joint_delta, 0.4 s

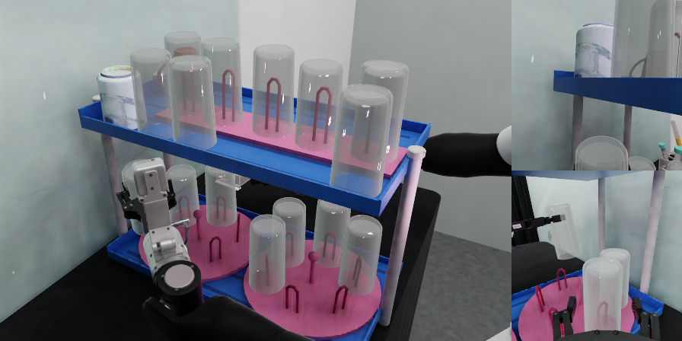R joints 34 26 -28 -48 38 -14 50, 621 -157 138, 65 76 1, 76 -65 0, 71. L joints -35 20 27 -56 -38 -12 -25, 690 89 214, 79 -59 16, -61 -79 5, 53. Camera 165 589 631, 44 -75 -49, -86 -50 0

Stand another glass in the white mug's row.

R500500500500500500500501 L545596470363467590491489
